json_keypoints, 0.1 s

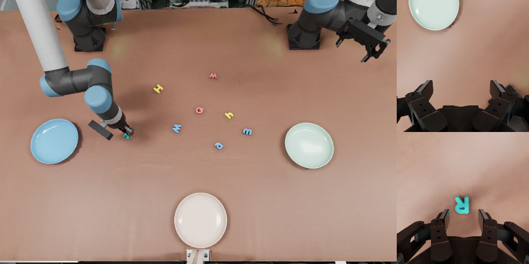R 501 -290 57, 0 0 -100, -57 -82 0, 44. L 328 529 326, 2 1 -100, -68 -73 -2, 85. Camera 868 39 1048, -34 -2 -94, 0 100 -2
{"right": {"points": [500.7, -290.3, 177.1, 518.9, -263.3, 57.2, 482.2, -316.2, 57.0]}, "left": {"points": [326.2, 527.4, 446.3, 292.4, 490.2, 325.4, 364.0, 566.9, 327.3]}}

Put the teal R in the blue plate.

{"right": {"points": [504.7, -288.8, 162.2, 522.7, -262.4, 42.2, 486.3, -315.5, 42.3]}, "left": {"points": [326.2, 527.4, 446.2, 292.3, 490.2, 325.2, 363.9, 566.9, 327.2]}}
